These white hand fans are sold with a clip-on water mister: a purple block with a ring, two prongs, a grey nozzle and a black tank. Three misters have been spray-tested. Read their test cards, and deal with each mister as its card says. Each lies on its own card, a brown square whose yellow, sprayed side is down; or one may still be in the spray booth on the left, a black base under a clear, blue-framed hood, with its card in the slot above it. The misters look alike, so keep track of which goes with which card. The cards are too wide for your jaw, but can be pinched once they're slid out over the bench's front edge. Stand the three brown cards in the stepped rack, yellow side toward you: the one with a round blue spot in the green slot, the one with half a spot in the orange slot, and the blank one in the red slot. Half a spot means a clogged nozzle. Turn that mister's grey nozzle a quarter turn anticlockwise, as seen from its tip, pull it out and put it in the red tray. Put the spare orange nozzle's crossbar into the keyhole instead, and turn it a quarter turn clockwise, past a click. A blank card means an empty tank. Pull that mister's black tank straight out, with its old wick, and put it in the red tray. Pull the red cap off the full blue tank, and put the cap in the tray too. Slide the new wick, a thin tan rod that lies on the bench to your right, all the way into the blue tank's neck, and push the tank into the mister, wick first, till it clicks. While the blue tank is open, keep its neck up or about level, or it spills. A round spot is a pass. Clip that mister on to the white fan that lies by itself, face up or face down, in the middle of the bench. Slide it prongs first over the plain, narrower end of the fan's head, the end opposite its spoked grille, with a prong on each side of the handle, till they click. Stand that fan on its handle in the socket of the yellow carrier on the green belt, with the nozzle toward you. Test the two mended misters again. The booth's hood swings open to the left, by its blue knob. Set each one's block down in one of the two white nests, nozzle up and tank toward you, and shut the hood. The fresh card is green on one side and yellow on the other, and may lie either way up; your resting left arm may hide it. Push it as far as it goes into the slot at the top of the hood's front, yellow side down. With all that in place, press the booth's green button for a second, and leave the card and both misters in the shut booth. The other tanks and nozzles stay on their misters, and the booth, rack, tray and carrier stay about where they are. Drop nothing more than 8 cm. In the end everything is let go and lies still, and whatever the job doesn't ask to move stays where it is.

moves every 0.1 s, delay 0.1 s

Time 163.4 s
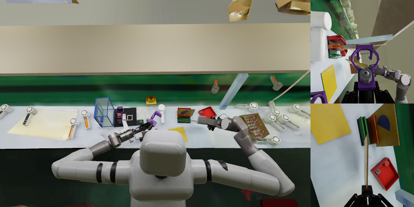C559 R585770373481590540522464591003e633709273 L493770373589499545503400491030e381732293

R487490511495500500498
R490492509496500500498
R489493508494501501498
R489492509495501500498
R492494507496501500498
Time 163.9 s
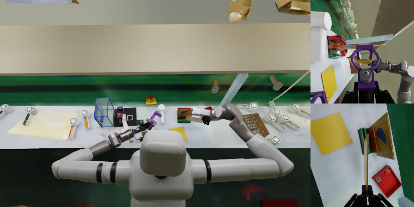C559 R577766378480594528524477594003e634701291 L493770373589499545503400491030e381732293

R493495506497500501498
R495495506498501500498
R495496505498501500498
R494496504497501500498
R495496504497501500498
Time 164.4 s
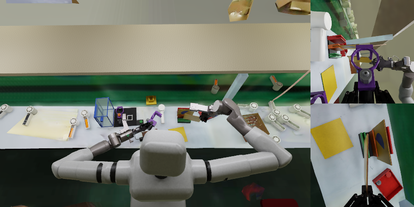C559 R573764380480595523524482595003e633698298 L493770373589499545503400491030e381732293

R496496504
R499498503
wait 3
Re500500500
R502499501e500500499
R504499501500501500498e501499498
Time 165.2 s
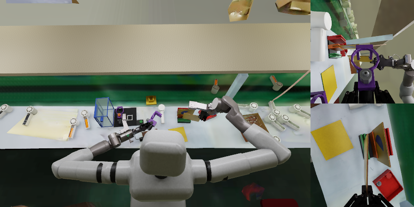C559 R572763381480595522525484595003e632696301 L493770373589499545503400491030e381732293

R506499500500502500498e501499496
R507499500e501499494
R509498500500502501498e502499493
R510498500500503501498e502499492
R512498501501504501498e502499492
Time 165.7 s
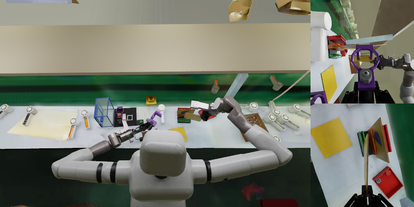C559 R576763381480595522527484595003e632696299 L493770373589499545503400491030e381732293

R512498501501503501498e502500491
R512497501501503501498e502501491
R512497501500504502498e502501491
R512497500500504502498e502502490
R511498500501504503498e502504489
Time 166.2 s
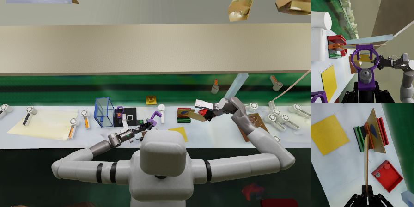C559 R581762381479595524534484593003e633696294 L493770373589499545503400491030e381732293

R508498501501503504498e502505489
R507498502501503504498e502507491
R505499501501503505498e502508491
R502500500501503506498e501509491
R498499502501502506498e501510494
